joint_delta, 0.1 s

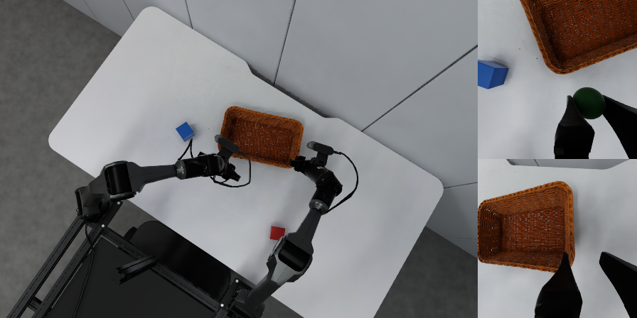R joints -2 128 -100 28 51 -34, 512 -225 99, 29 39 -87, 31 -90 -30, 49. L joints -45 120 -90 12 54 -49, 343 7 109, 19 -1 -98, 0 -100 2, 43. Camera 211 -145 1432, 14 9 -99, 54 -84 0

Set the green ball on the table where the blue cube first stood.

R509522473514504502499 L443521461505540446457
